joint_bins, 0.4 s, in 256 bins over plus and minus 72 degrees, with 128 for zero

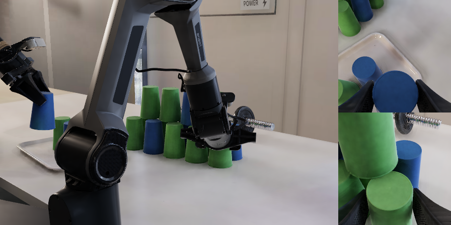R joints -2 116 -38 -40 -52 14, 429 -214 60, 78 45 -44, 50 -87 0, 49. L joints -52 50 -24 -3 24 -2, 157 104 162, 44 -51 -74, -74 -68 4, 45. Camera -298 -728 321, 71 67 -21, 68 -73 0

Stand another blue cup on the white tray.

128 128 128 128 128 128 114 128 150 144 131 89 123 104
